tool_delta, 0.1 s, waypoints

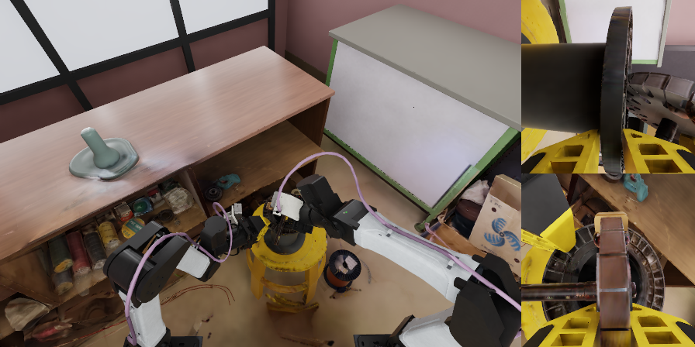R 68 672 389, -43 75 51, 31 -41 86, 12. L -5 746 389, 85 19 50, 15 -98 10, 15. Camera 905, -2 78 62, 100 3 0

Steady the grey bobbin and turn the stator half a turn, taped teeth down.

R523521483493489496488 L501500499501501500485
